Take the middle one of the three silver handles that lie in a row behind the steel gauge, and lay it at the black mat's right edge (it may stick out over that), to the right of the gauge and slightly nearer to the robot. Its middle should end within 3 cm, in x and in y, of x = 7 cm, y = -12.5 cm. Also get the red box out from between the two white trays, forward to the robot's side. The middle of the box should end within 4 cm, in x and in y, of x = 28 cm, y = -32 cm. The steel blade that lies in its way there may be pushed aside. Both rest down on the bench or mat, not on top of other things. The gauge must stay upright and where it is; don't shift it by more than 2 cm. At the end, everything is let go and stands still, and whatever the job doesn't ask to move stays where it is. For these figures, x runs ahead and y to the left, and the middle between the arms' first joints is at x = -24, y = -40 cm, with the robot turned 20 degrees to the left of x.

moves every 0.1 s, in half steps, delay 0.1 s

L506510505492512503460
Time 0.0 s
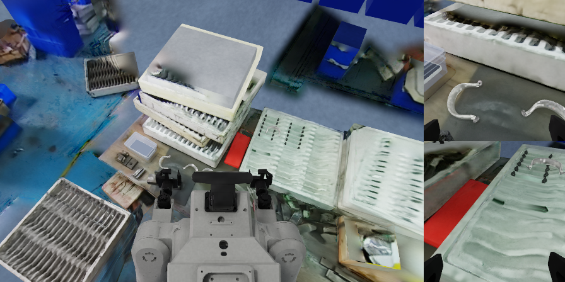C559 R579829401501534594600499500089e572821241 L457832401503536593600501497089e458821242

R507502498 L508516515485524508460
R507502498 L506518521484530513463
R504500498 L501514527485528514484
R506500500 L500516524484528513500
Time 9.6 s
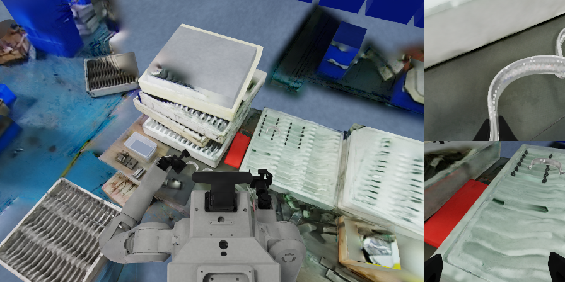C559 R579829401501534594600499500089e572821241 L475856421548580537562500421007e407814300

L498508438
L495516432
L493510428
L497504426
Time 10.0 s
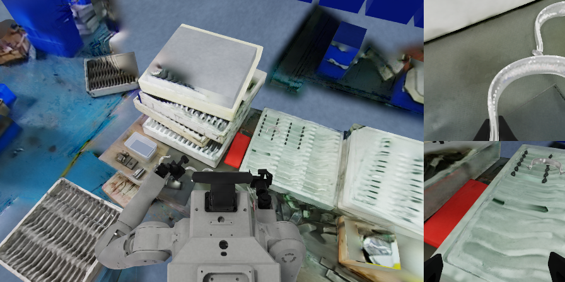C559 R579829401501534594600499500089e572821241 L474856410547580538562500422007e404813291

L493514423
L494516421
L496514425
L495528438e482480453
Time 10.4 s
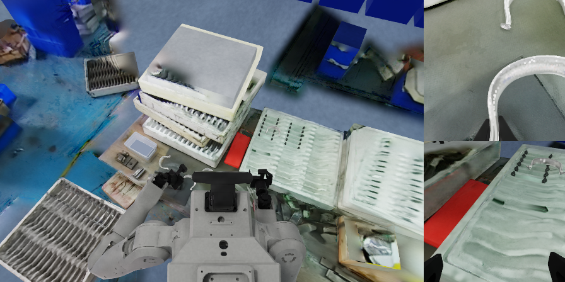C559 R579829401501534594600499500089e572821241 L473857397547580538562500422007e401811278

L498534453e486484467
L496532465
L498526472
L498520477
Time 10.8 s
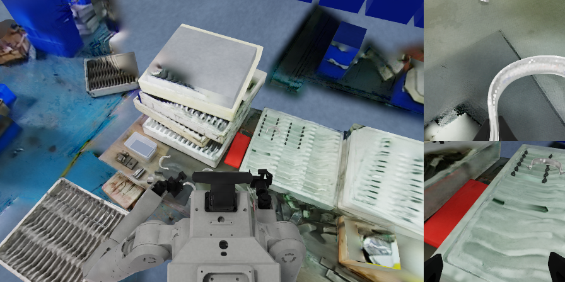C559 R579829401501534594600499500089e572821241 L472862389548580537562500421007e398808271

L496520486
L497518495
L498518496
L500518494
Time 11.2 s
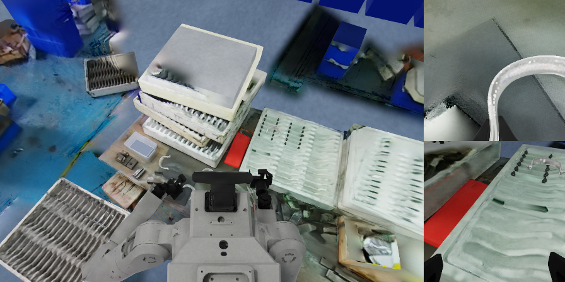C559 R579829401501534594600499500089e572821241 L472865387548580537562499421007e398808269

L500518494
L500518494
L500512494
L502506494
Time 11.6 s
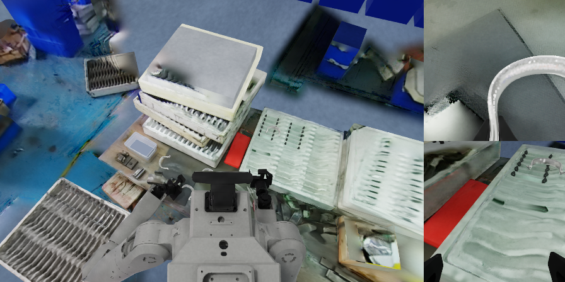C559 R579829401501534594600499500089e572821241 L470868387547580538562500422007e398808269

L501504496
L503502497
L503502497
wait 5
R492506528492502503460 L501500498498500499525
R486510556481504507460 L501500498498500499525
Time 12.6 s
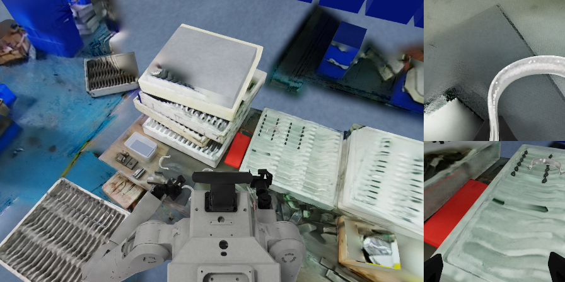C559 R579829401501535594600499499082e572822243 L470868387547580537562500422010e399808269

R489500562486504507460 L500500500500500500520
R484492568488504508460
R485506566482506508468e494526593
R481514571479504509485e496522600
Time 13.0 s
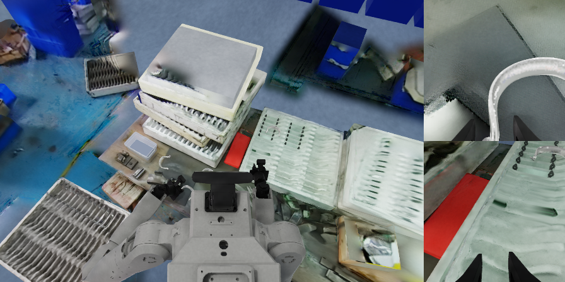C559 R577831412503547588600503495014e569827258 L470868387547580537562500422031e399808269

R479498580482502508500 L497484500
R486500578482504508500 L496466499
R484500576482506508500 L500456497
R480504575481506510500e622500607 L491454495
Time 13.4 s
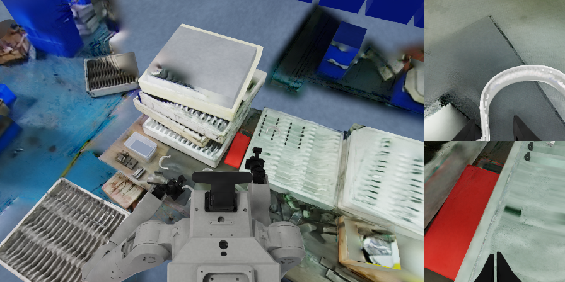C559 R573834426502559581599508491003e568830277 L472865386549579537562499421031e398807269

R490508579478502505500e664490620 L485456493
R499516584473504503500e652478633 L485458487e469472497
R497520592469506505500e620470648 L485460484e467470495
R501512603471506506500e588464658 L477460483
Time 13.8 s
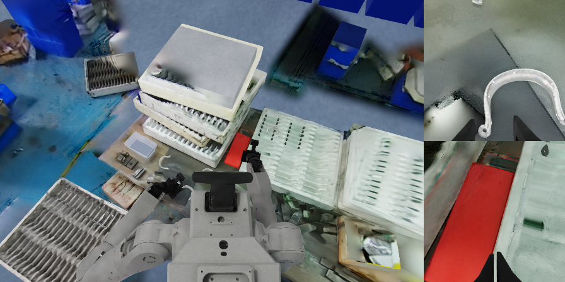C559 R569837436500568573598513488003e583830293 L470856384549579537562498421031e394804268

R498510604471506506500e558460653 L476462485
R494518603469506508500e537456648 L480464480
R494520603471508509500e522452643 L480464480
R495520601471508509500e512450637 L480464480
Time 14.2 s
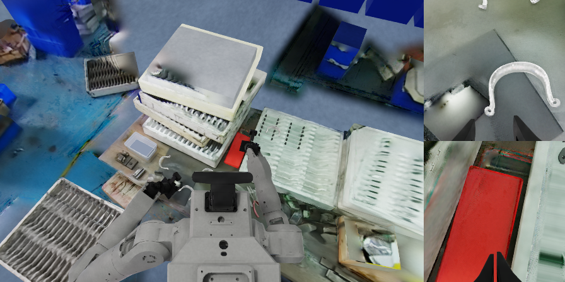C559 R567840450498579561597516482003e592825314 L466847382548579538562500421031e389799265

R497522598471508509500e503446632 L488480487e473472501
R500524598474508509500e494442627 L497496492e478478507
R498522591477506509500e490442616 L497502497
R499514565484506507500e502452584
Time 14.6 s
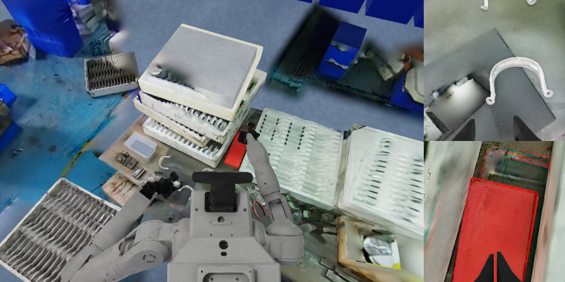C559 R566845462495587549596518477003e593818332 L463843380548579538562500422031e385794264

R501510551486504504500e506458566
R500508540490502502500
R508510533490504502500 Le485488511
R502514523492502503500e514470536 Le484484513
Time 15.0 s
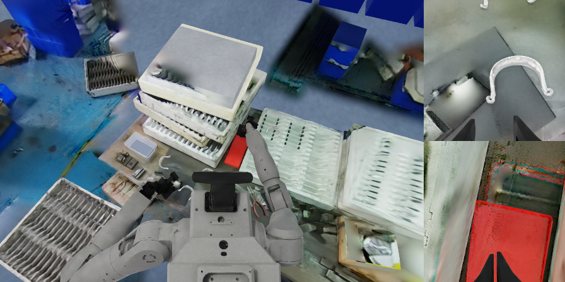C559 R565849473494592540594518473003e592809347 L463843380548579537562499422031e384793265

R493510518495500503500e525468532
R504504520497502500500 L499498504
R517498523497504500500 L502498504
R510500519496504502500e521470528
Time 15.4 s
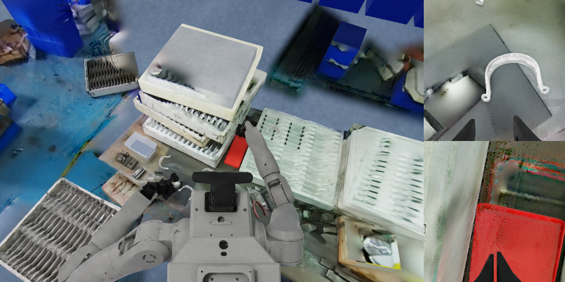C559 R564852475492594534594519471003e594805352 L464844379548580536562499421031e383792266

R500504516e526468528 Le482482511
R508500518497502500500 Le480480514
R518494516 L496498499
R506498505e508492507
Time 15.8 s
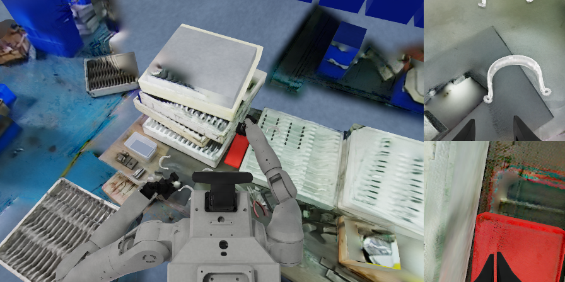C559 R564854478491594532593519470003e597800356 L463844380548580537562499421031e381790267

Re510494501 L503502497
R502496501
R504498501
R503498503
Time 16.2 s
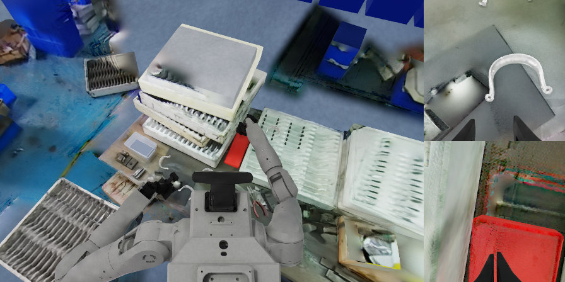C559 R565854479492594532593519469003e597799357 L463844380548580537562499421031e380789267

hold
hold
R510506519499500502500
R517514538
R522518548497500503500
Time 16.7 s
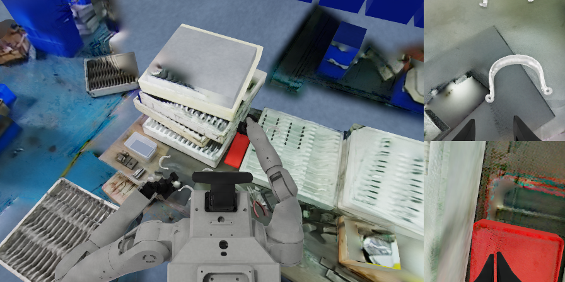C559 R566854481491594532593520468003e597798359 L463844380548580537562499422031e380789267

R519520545e493444552
R504532530496498502500e490454542
R507536522
R510530513499500502500
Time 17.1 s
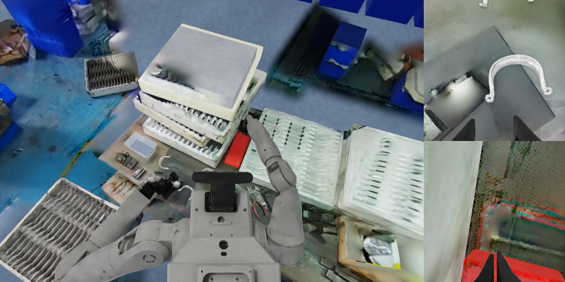C559 R568861488489595530593521470003e595790367 L463844380548580537562499422031e380789267

R502532501
R497532495
R491530495
R482520487496498505500
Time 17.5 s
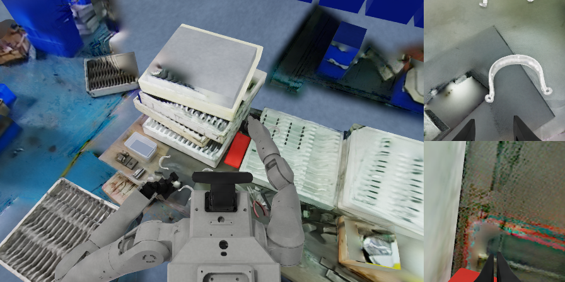C559 R571866489488595530593521469003e592788369 L463844380548580537562499422031e380789267

R480512475492498506500e512504495
R478510468491496508500e522506490
R486508467492496506500
R489506464492498506500
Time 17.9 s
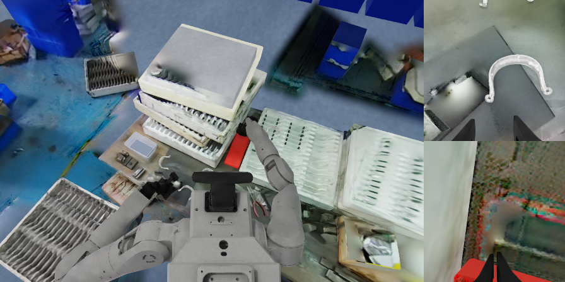C559 R565868485483595526592524470003e593789368 L463844380548580537562499422031e380789267

R484510457491498508500
R476512451493496508500
R472510450495496509500e543514474
R473512445493496508500e548508475
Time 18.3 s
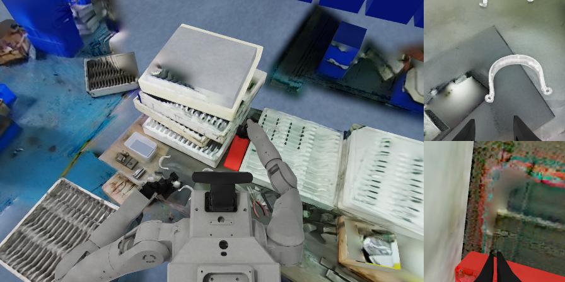C559 R561867478477595522591529470003e597792363 L463844380548580537562499422031e380789267

R489508451495498503500
R488506453
R481506449496498502500
R475508447e538504477
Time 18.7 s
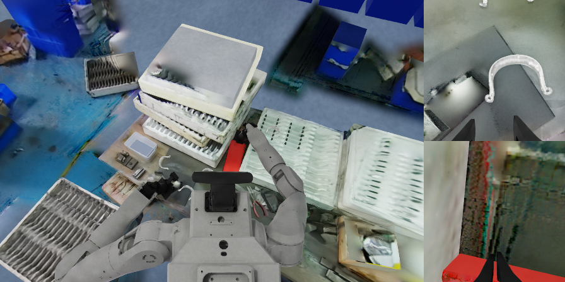C559 R557868469475595519591530470003e605794358 L463844380548580537562499422031e380789267

R476508448e541500477
R482504447
R485504453
R491506468
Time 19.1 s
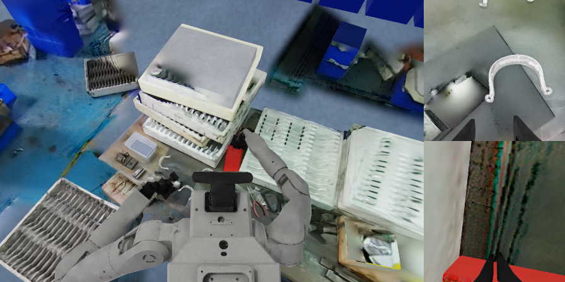C559 R552868460474595517591530471003e611796354 L463844380548580537562499422031e380789267

R489508470
R488506471e521496491
R488506468e523494491
R494506476
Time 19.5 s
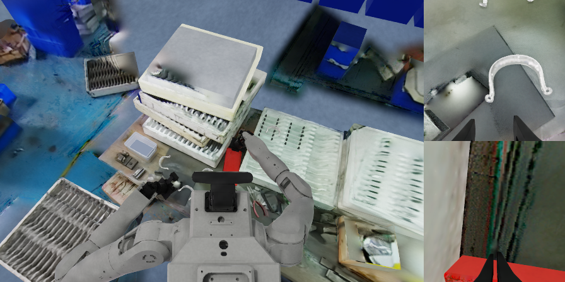C559 R549868455474595518590531470003e614796351 L463844380548580537562499422031e380789267

R496504483501500498500
R494504482
R491506479
R494508479501500498500
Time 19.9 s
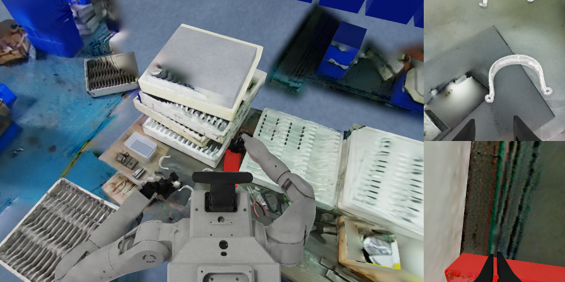C559 R548867452474595519590531470003e617796350 L463844380548580537562499422031e380789267

R494508479
R494510482
R499510489
R501510490e504496501
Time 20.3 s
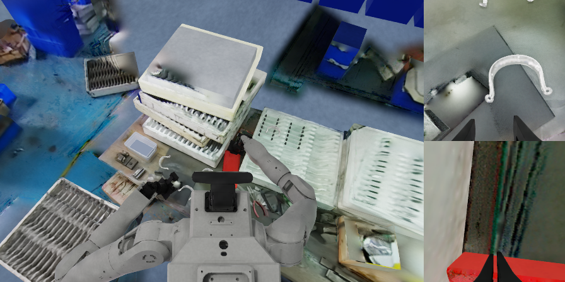C559 R547867450473594520590532470003e618797348 L463844380548580537562499422031e380789267

R501510490e506496502
R502510491
R500506494
R500506494
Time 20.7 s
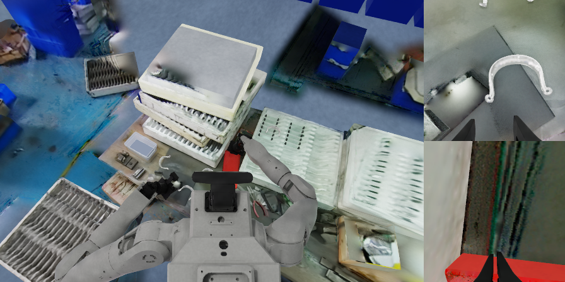C559 R547867450474594521590531470003e618796349 L463844380548580537562499422031e380789267

R500506494
R500506494
R501506496
hold
hold
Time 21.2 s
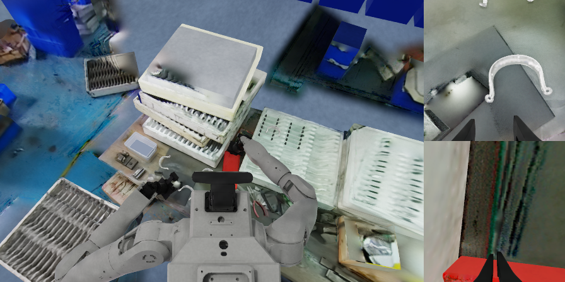C559 R547868449474594520590531471003e618796349 L463844380548580537562499422031e380789267

hold
R505494512
R509488523
R507458522508502494500
R506430518518502489500
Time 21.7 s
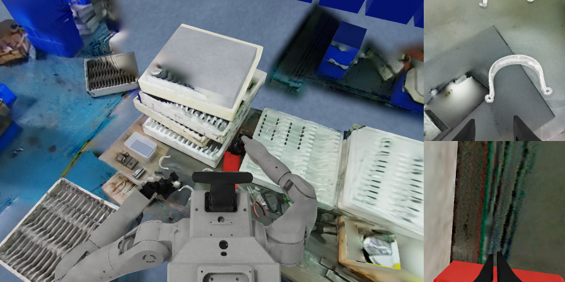C559 R549869449476595518591529470003e619796349 L463844380548580537562499422031e380789267

R502406510523500488500
R513398503526500485500
R522398495527500484500
R525398490526500485500
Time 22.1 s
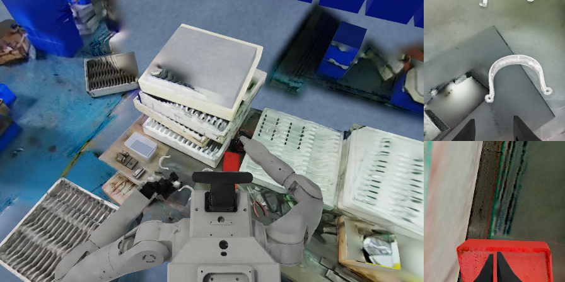C559 R550857448484594529593524473003e624793348 L463844380548580537562499422031e380789267

R521422503518500492500e557424520
R516438519514502496500e529454512
R505458522510502501500
R495478515
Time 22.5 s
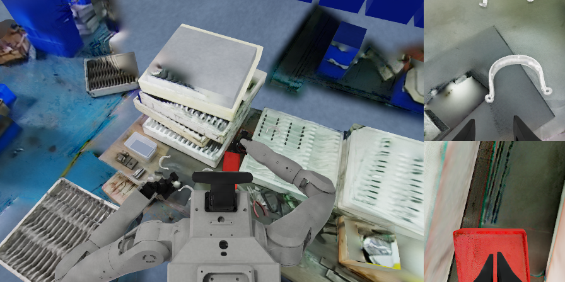C559 R554846445492592538595519476003e635781349 L463844380548580537562499422031e380789267

R492486509
R493488508
R493486508
R493488508
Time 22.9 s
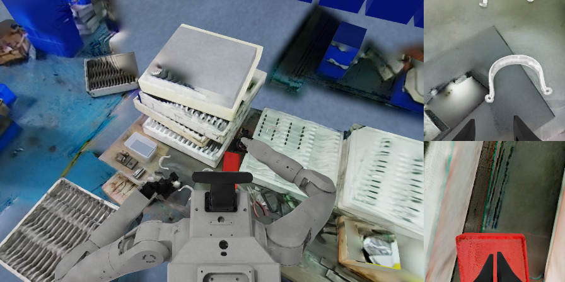C559 R554845446492592539595519476003e635780350 L463844380548580537562499422031e380789267

R496492505
R497496503
R497498503
hold
hold
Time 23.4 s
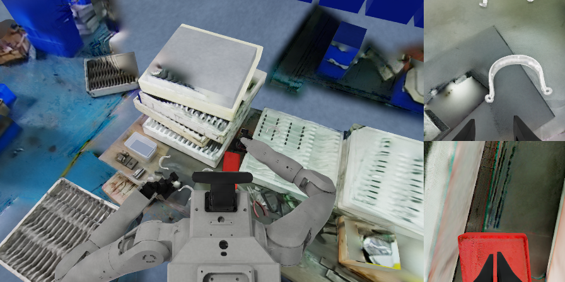C559 R554845446491592539595519476003e635780350 L463844380548580537562499422031e380789267

hold
hold
hold
hold
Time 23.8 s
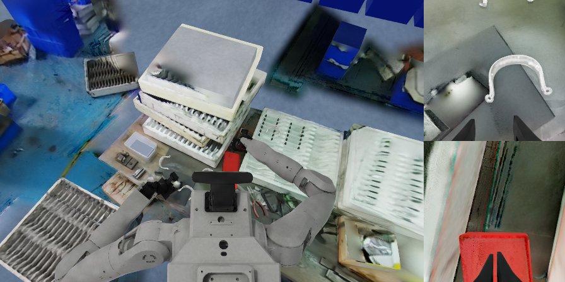C559 R553845446491592539595519476003e635780350 L463844380548580537562499422031e380789267

hold
hold
hold
hold
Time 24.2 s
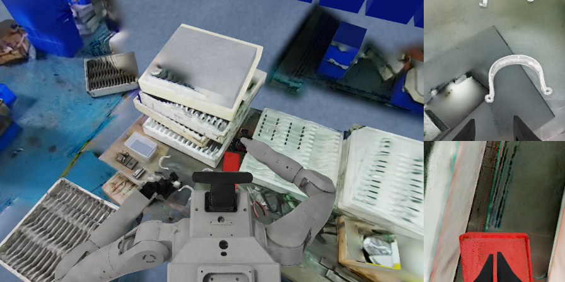C559 R553845446491592539595520476003e635780350 L463844380548580537562499422031e380789267

hold
hold
hold
hold
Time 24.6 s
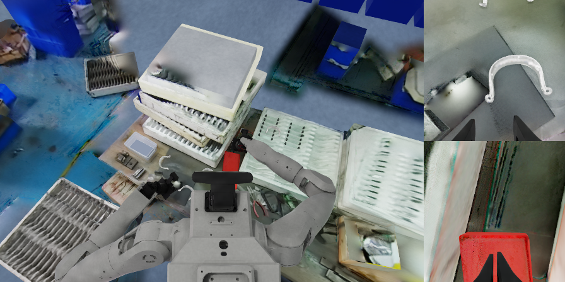C559 R553845446491592539595520476003e635780350 L463844380548580537562499422031e380789267

done
